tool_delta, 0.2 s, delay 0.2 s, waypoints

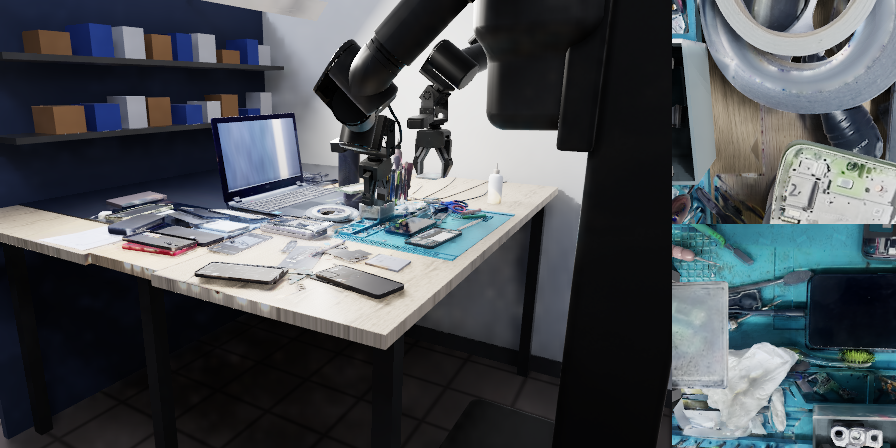R 266 231 1415, 0 100 0, -84 1 54, 63. L 107 297 1357, 5 97 23, 55 -22 81, 58. Camera 352, 0 26 97, 100 0 0

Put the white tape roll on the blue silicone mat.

R500500500499501499496 L508487467503501488499
